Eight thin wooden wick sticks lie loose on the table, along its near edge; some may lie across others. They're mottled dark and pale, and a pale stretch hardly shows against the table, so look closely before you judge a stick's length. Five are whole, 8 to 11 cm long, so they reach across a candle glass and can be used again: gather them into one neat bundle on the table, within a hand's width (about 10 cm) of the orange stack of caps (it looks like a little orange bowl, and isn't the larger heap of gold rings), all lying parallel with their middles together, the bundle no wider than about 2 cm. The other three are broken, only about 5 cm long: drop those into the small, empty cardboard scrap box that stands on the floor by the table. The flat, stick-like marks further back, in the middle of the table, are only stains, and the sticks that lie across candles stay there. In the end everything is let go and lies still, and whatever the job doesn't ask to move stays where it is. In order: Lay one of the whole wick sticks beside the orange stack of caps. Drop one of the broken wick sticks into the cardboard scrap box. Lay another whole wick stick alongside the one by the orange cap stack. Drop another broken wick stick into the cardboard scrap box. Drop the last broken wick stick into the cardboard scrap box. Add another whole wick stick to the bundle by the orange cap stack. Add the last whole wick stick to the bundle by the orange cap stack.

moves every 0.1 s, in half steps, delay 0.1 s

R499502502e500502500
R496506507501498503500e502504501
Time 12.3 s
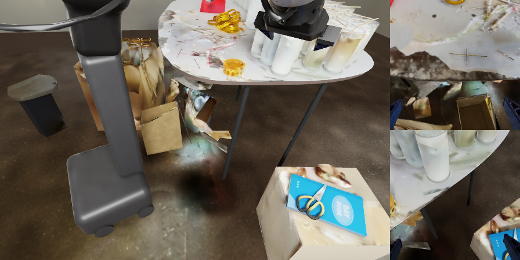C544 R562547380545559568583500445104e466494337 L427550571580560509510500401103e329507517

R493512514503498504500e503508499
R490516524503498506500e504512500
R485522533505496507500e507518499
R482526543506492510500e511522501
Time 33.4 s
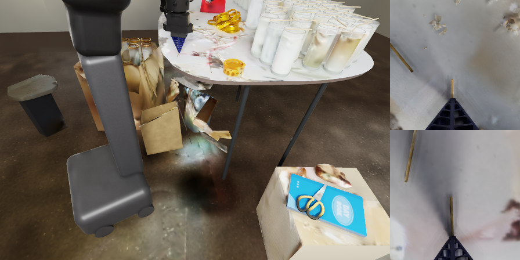C544 R486597472502600509598500482001e516499420 L474597542509599514582500442001e412520566

R501490498 L496490500
R501478498 L494476499
R514462498 L491462509
R523456499 L486456513
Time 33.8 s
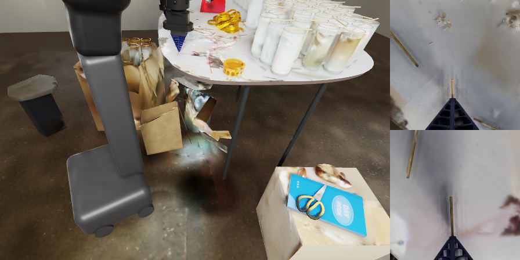C544 R486595472501600508598500482001e516497420 L472594542508599513582501443001e412519566

R518470500 L490472511
R505488503 L499488502
hold
hold
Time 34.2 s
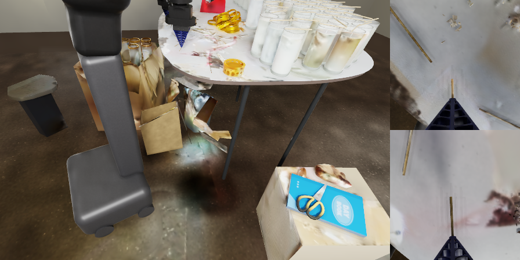C544 R488590472502600508598500482001e516494416 L471590543509599513582500443001e408515567

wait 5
R523488478500494500500 L474496502500502500500
R544478455500488500500 L448492505500504500500
R565482432500484500500 L423490505499506502500
R572490418499480502500 L410490503498508499500
R577502409499480502500 L408510504500510500500
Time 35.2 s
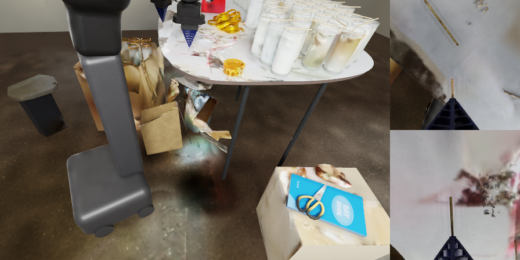C544 R498586462501600509600499493001e516491403 L459588545509599513580500440001e399510569

R577508409499480502500 L408530504499510502500
R567520420499488502500 L428556501499508502500
R560530432500496500500 L445574501499506502500
R536542456 L464574495496506503500
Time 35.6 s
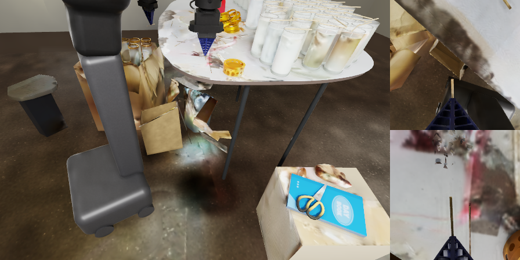C544 R513588445499600509600500507001e514491385 L444595546511599513576500435001e385503568

R517548475 L477564497
R505534491 L492536498
R500518496 L495514497
R501508498
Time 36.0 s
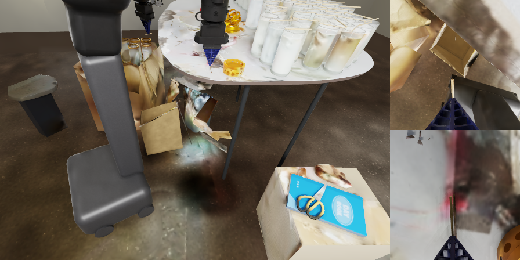C544 R517595441500600509600500506001e513493381 L440605546510599512574500433001e383507568

R499506497
R501504498
hold
hold
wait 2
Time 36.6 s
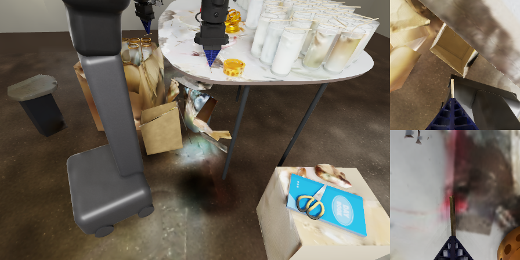C544 R517595441500600509600500506001e513494381 L440605546510599511574500433001e383507568

hold
hold
R498500499 L500500500500502500515
L500498500500502500515
L500498500502500501511
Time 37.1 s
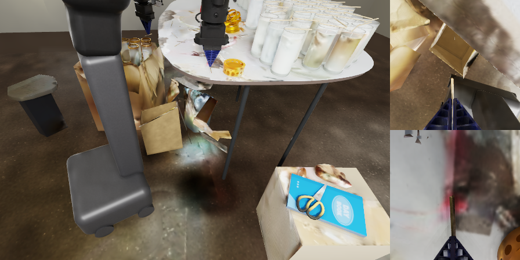C544 R517596441500600509600500507001e513494381 L440605545510599511574500433009e383507568

hold
R500500500500500500514 L511464488500520500500
R500500500500500500509 L519430481500538500500
R500500500500500500506 L548410464502552496500
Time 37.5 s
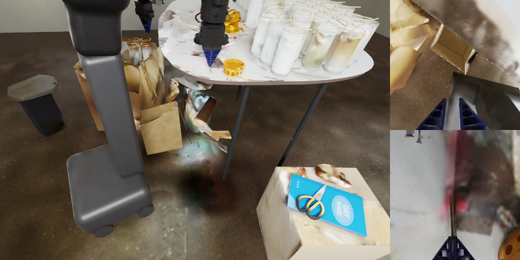C544 R517596441500600509600500507007e513494381 L441601544510599510568500427014e385506568

L564410446502560496500
R500480500 L585440423500566496500
R498462499 L594472414502566496500
R504452497502500501505 L594498409500564500500
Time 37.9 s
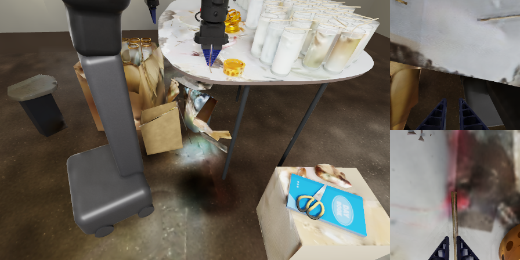C544 R517594440499600508600500506010e513493380 L455587531515599504530500405014e397508569

R504454493502500501505 L595506412500562500500
R505472496 L592512415502560501500
R501488503 L589512416503558499500
R499496502 L574510430503548499500
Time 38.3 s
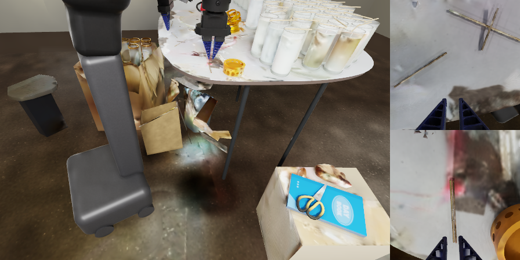C544 R517587439499600509600501506014e511490378 L474588512516599497484499401014e422520562

L560508445502540501500
L533504475502520501500e536492478
L510500494e512488495
L500500504
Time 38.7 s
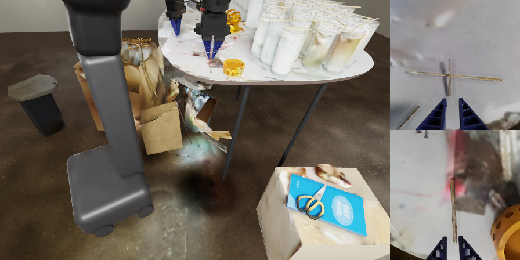C544 R517587439499600509600501506014e511489378 L483590502515599494462500407014e435521555

hold
hold
L506510501500502500500
L511520501500506500500
L508526497
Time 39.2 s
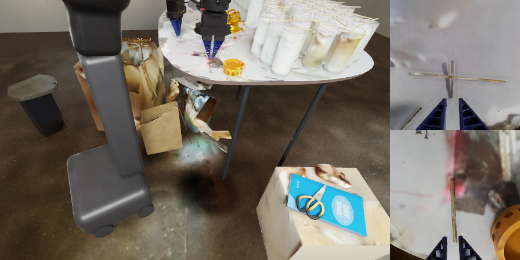C544 R517587439499600509600501506014e511489378 L484591503515599494461500408014e435521555

L505526498
L503522499
L500516500
L498510499
